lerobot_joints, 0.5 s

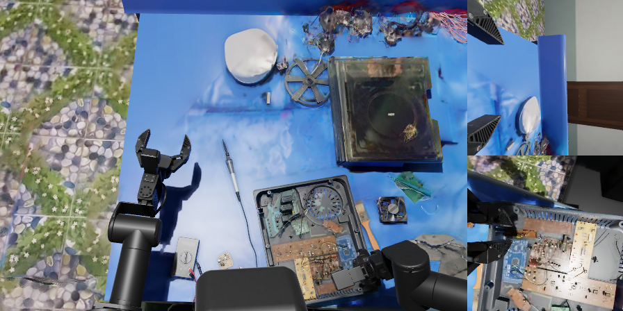R joints -86 -85 140 -133 15 35 41, 208 -337 73, 0 0 -100, 94 34 0, 26. L joints -2 12 -6 -90 9 11 -3, 595 226 170, 96 -13 -24, -14 -99 -2, 108. Camera 72 9 1351, 35 2 -94, 2 -100 -1
{"right_j1.pos": -86.2, "right_j2.pos": -85.1, "right_j3.pos": 140.3, "right_j4.pos": -133.4, "right_j5.pos": 14.6, "right_j6.pos": 35.3, "right_j7.pos": 41.1, "right_grip.pos": 24, "left_j1.pos": -2.2, "left_j2.pos": 12.0, "left_j3.pos": -6.2, "left_j4.pos": -90.3, "left_j5.pos": 9.1, "left_j6.pos": 11.2, "left_j7.pos": -2.5, "left_grip.pos": 100}

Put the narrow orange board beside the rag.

{"right_j1.pos": -81.8, "right_j2.pos": -77.8, "right_j3.pos": 140.4, "right_j4.pos": -129.2, "right_j5.pos": 8.0, "right_j6.pos": 37.5, "right_j7.pos": 32.4, "right_grip.pos": 24, "left_j1.pos": -2.2, "left_j2.pos": 12.0, "left_j3.pos": -6.2, "left_j4.pos": -90.3, "left_j5.pos": 9.1, "left_j6.pos": 11.2, "left_j7.pos": -2.5, "left_grip.pos": 100}
